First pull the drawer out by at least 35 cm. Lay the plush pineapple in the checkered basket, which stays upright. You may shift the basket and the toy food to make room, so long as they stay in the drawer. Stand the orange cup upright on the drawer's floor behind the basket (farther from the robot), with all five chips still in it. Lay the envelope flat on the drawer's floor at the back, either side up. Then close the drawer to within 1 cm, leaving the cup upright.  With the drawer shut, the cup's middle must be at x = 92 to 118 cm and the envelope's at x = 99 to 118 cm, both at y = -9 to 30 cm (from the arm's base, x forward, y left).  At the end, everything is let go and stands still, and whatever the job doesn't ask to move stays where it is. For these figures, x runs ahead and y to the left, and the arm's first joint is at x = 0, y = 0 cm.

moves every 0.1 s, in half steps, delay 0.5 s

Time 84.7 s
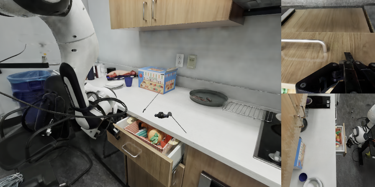C521 R470626405539590521432514572000e440475332

R556510568506498493500
R546508552505496496500
R538506545
R536504539
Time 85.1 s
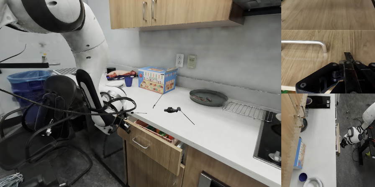C521 R483627420545585526433513573000e444483337

R528504530
R519504520
R512502512
R512500514
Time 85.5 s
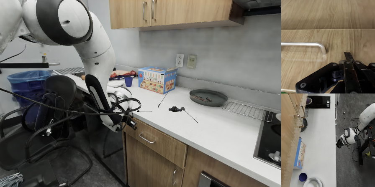C521 R491628429548583529434512574000e446489340

R512498514
R512498514
R512498514
R512498514
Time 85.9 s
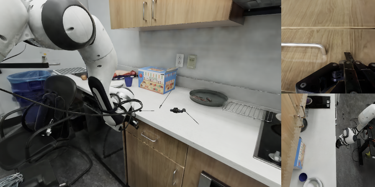C521 R493629431549582530434512574000e447491341

R497492497
R481488480
R461468458500496500533
R442448438500498500533
R429424423498498501540
R427406418498500501540
R434406419498500501540
R444414422497500499540
R460438436497500499540
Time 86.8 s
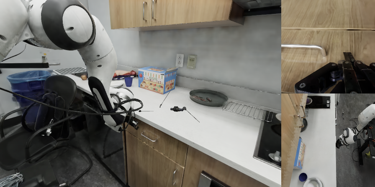C521 R492629430549582531433512573008e447490340

R473460451497500499538
R483476464497500499529
R486484471497500499520
R488488477497500499510
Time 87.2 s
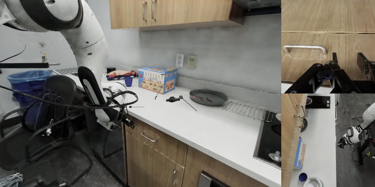C521 R483619423548582531433511573050e442480335

R490486480
R491486484
R494486490
R497490493
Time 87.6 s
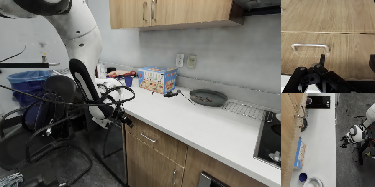C521 R481615419548582531433512573082e439475332

R498496496
hold
R501504502
R502506504
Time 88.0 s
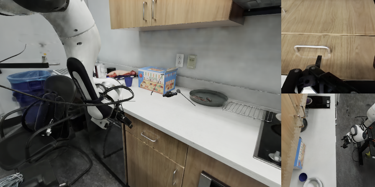C521 R480614417548582530433513573088e439473330

R502506504
R502506504
R502506504
R502506504
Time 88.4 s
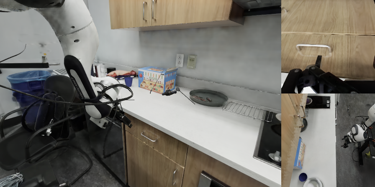C521 R479613416549582530433513573088e438472330

R502506504
R502506504
R502506504
R502504504
R502504504
R502502506
R502502504
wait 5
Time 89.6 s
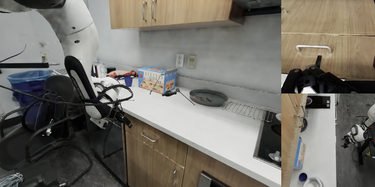C521 R480613416549582530433513573088e438472330

hold
hold
hold
hold
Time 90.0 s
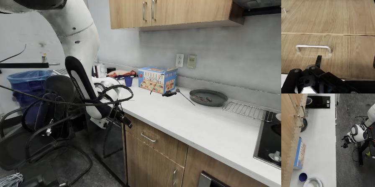C521 R480614417549582530433513573088e438473330

hold
hold
hold
hold
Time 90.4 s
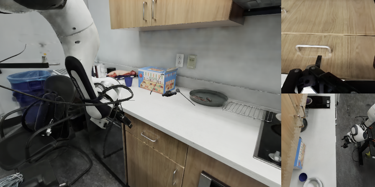C521 R480614417549582530433513573088e438473330

hold
hold
hold
hold
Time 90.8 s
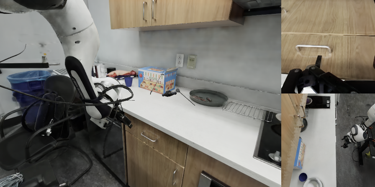C521 R480614417549582530433513573088e438473330

done
